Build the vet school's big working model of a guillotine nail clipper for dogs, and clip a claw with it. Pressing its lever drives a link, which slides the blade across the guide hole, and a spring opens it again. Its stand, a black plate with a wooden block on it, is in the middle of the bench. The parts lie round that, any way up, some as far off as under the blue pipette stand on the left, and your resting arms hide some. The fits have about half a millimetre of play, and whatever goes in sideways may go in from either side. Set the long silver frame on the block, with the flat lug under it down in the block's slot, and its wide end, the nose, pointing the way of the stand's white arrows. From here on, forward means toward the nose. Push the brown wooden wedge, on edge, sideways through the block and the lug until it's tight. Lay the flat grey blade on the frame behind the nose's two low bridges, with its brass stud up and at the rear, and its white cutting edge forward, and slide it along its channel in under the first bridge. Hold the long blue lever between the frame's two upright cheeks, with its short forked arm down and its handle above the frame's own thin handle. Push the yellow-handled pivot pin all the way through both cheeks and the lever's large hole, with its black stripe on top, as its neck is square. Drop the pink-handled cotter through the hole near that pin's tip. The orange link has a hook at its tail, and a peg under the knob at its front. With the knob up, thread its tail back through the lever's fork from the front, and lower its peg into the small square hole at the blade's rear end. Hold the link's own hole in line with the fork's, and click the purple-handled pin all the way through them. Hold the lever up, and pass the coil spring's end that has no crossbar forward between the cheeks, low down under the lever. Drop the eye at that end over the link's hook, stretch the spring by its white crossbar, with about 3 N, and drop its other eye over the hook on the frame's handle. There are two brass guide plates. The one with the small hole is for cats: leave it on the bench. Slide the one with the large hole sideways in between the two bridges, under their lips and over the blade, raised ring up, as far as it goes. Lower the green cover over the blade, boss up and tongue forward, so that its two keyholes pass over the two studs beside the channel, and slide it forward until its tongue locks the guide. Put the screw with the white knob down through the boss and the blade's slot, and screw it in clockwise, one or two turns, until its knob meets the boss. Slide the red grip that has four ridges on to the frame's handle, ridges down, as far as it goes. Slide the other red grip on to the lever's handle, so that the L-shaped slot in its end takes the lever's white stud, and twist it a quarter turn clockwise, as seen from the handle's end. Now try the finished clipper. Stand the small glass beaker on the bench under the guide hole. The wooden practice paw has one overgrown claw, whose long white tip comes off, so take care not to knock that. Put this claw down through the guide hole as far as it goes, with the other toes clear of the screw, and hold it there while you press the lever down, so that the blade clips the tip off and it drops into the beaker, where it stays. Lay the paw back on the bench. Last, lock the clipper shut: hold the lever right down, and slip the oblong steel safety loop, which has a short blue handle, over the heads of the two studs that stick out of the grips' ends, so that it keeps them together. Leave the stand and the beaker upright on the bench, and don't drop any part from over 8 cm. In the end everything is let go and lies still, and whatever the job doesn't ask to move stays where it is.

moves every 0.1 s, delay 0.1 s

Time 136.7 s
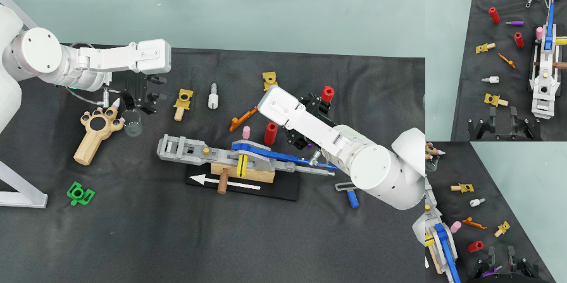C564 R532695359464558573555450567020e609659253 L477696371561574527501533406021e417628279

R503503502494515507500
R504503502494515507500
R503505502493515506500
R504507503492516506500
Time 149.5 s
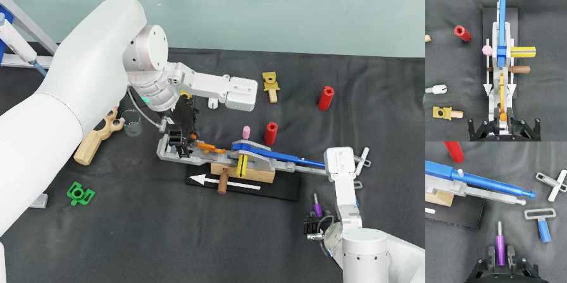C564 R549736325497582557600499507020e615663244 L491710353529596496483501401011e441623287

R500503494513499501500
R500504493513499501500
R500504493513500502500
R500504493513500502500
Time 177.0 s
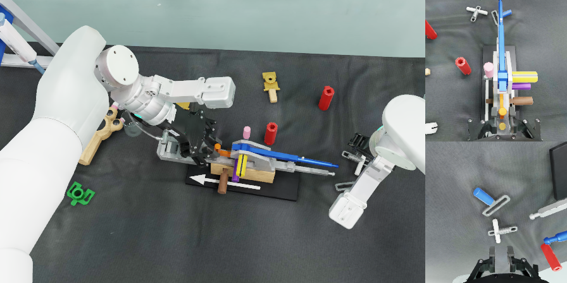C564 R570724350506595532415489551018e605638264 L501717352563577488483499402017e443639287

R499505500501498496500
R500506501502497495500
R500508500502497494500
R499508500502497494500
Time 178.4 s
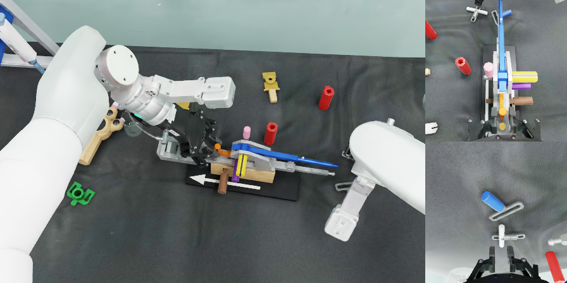C564 R571730351518591538411499545018e601640266 L501717352563577488483499402017e443639287

R496509496
R498508498
R498507499
R500508498
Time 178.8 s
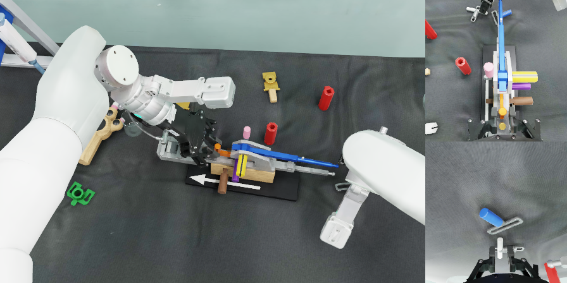C564 R569734349517591537410499544018e601641266 L501717352563577488483499402017e443639287

R501507499
R501507499
R500507500
R500505500
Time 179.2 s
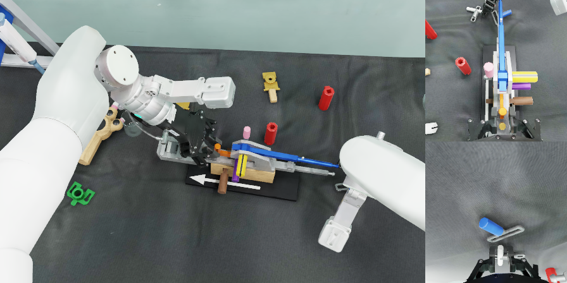C564 R569736349517591537410499544018e600643266 L501717352563577488483499402017e443639287

R501502501
R502500501
R501500501
hold
R501500501500500500482 L500500500500500500482
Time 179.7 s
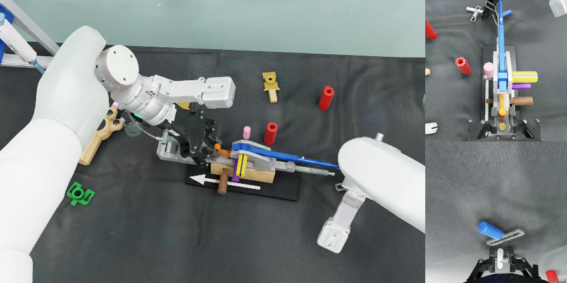C564 R569737349517591537410499544018e600643266 L501717352563577488483499402017e443639287

R501500501500500500482 L500500500500500500482
R501500500500500500491 L500500500500500500490
R500500500500500500493 L500500500500500500490
R500500500500500500493 L500500500500500500490
R500500500500500500493
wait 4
R505492501
R510484502
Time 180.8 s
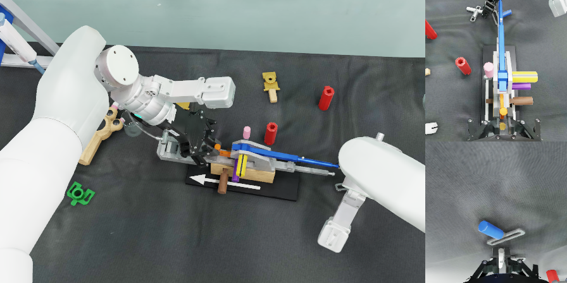C564 R570737349517591537410499544008e601642266 L501717352563577488483499402011e443639287

R513474497500498499493
R512468490501495499493
R508475491501496500493
R505480484501496499493
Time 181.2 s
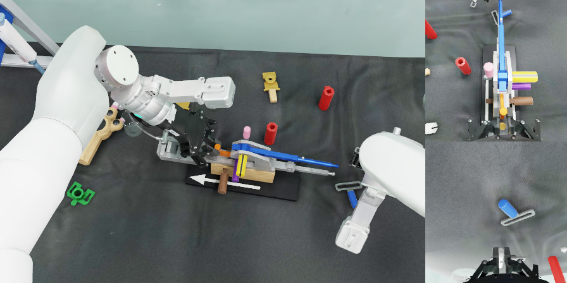C564 R574728346517591538409500540008e607637263 L501717352563577488483499402011e443639287

R502481474500494498493
R502482474500494498493
R497484473501495499493 L501500500
R491487469501494499493 L503500500
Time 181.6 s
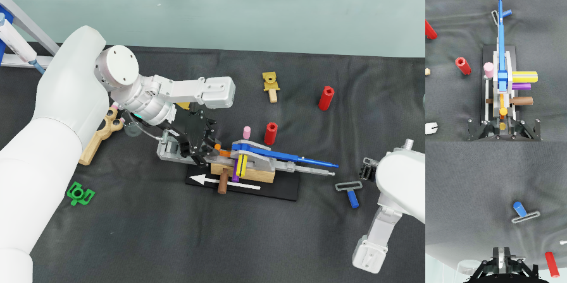C564 R575721337517591539406503534008e614633257 L501717352563577488483499402011e444639287

R490490471500494499493 L503500500500500501490
R484492475500495499493 L503500500
R476492477501494498493 L503500499
R474494479501494499493e496488505 L503500499
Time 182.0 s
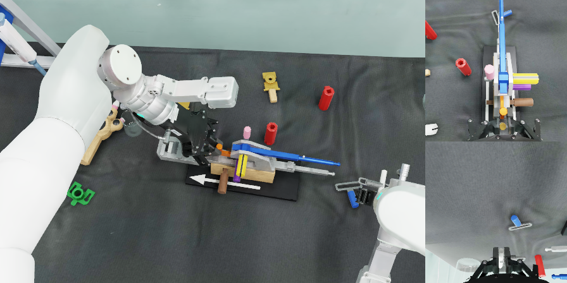C564 R570717326516590541404505527008e618631253 L502717352562578489483499402011e444638287

R470495486500494499493e488487512 L503500499
R466494493501494498493 L503500500
R466496496501495499493 L503500499
R466498502500495499493 L503500499e500495501
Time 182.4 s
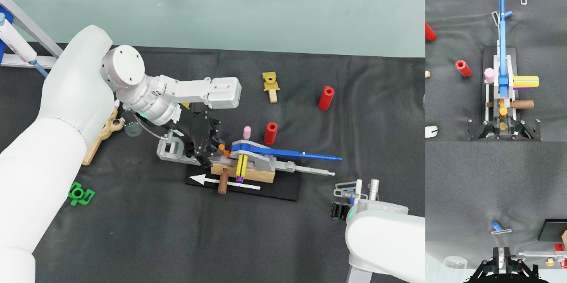C564 R559716321515589542402507520008e613628258 L503717352562578489483499402011e444638287

R465499509500495499493e470490523 L503500499
R468499511500496499493e470487521 L503500499
R474496518 L504500499
R477496521 L504500499500500499490
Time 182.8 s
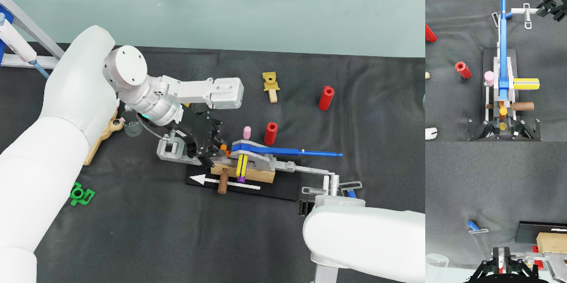C564 R546716324514590542401508514008e603625266 L504717352562578489483499402011e445637288

R479496519 L503500499
R485498512e481489509 L502500499
R490499511e483486507
R495496515
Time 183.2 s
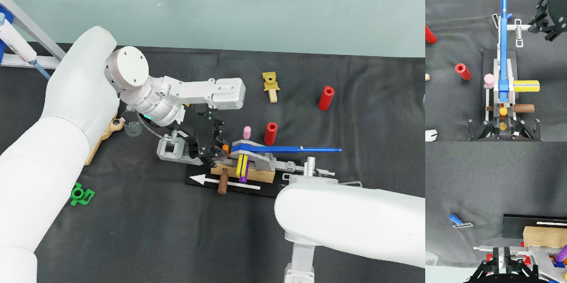C564 R538716331513590542401508514008e594624271 L505717352562577489483500402011e445637288

R495497513
R495499509
R495499507e490492503
R496500506e490491503
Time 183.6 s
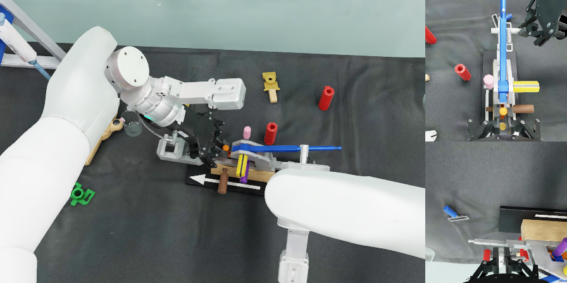C564 R537715334514589543401508514008e591622272 L505717351562577489483500402011e445637288

R499497509
R499498509
R498499507
R498500504
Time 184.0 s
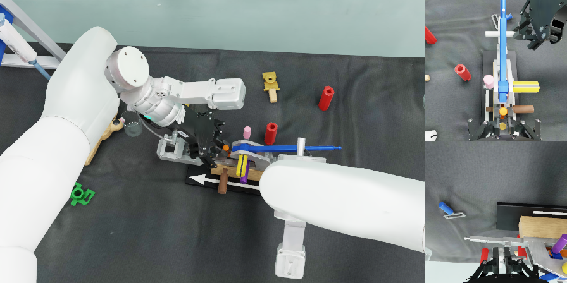C564 R536715338514589543401509514008e588620273 L505717351563577489483500402011e445637288

hold
hold
hold
R498501499500500502493
R497502499500500503493
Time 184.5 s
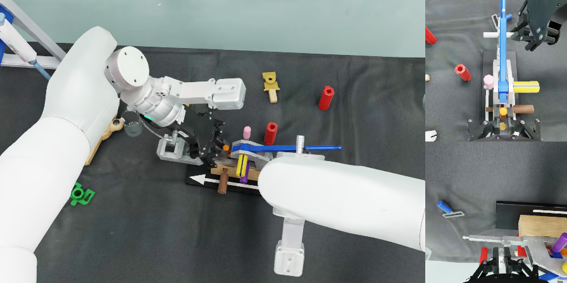C564 R536715338513589543401508514008e587621273 L505717351563577489483500402011e445637288

R496502500
R494502500500500502493
R493501501
R494500502
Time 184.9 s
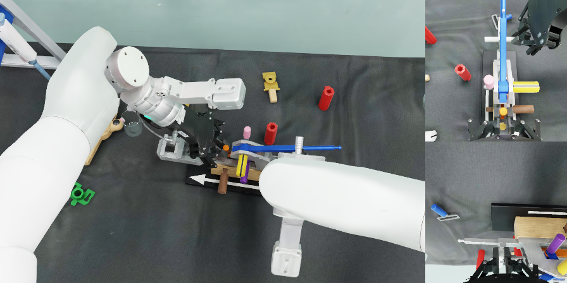C564 R534716338511590543401505514008e588621273 L505717351563577489483500402011e445637288

R494501501e493496502
R493501501500500502493e494496501
R494501502
R495502502501500502493
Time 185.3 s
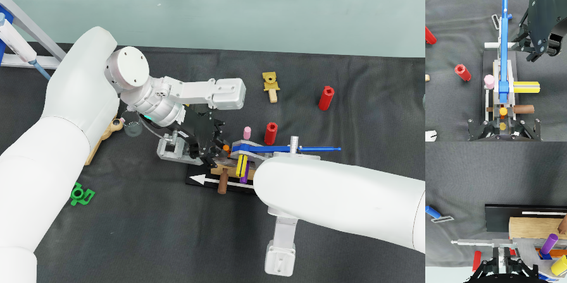C564 R532717339509590543401504514008e586621274 L505717351563577489483500402011e445637288

R495502501501500503493
R495502500501500503493
R494501500500500503493
R493500500500500503493
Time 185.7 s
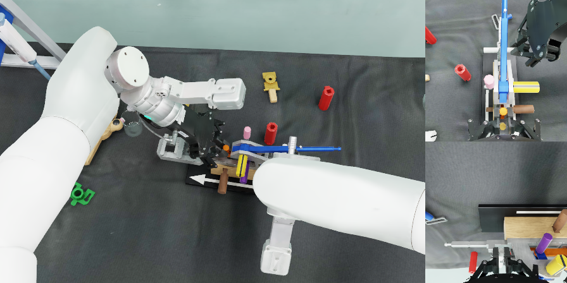C564 R529717339506590544401500514008e586622274 L505717351563577489483500402011e445637288

R495500501
R497500501
hold
hold
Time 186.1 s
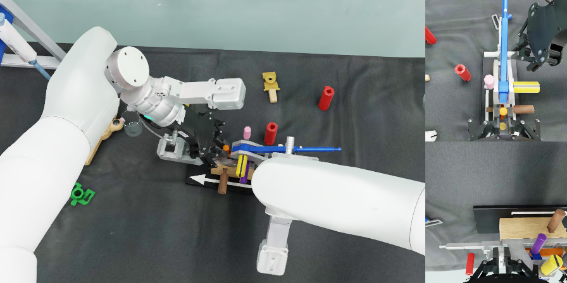C564 R528718339504590544401498513008e585622274 L505717351563577489483500402011e445637288

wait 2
R500500500500501497493
R500500500499501494493
R498501499498500493493
R499501500498500492493
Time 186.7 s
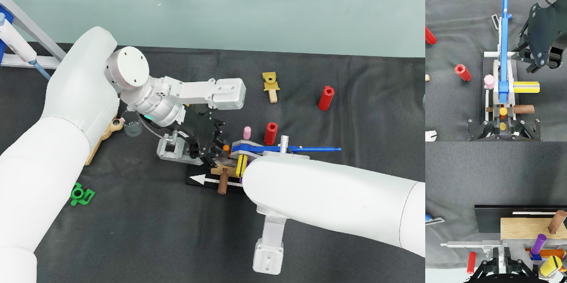C564 R528717339509590543401503515008e582622275 L505717351563577489483500402011e445637288

R500501500499500492493
R500501500499500492493
R500502499498500492493
R499501499498501492493
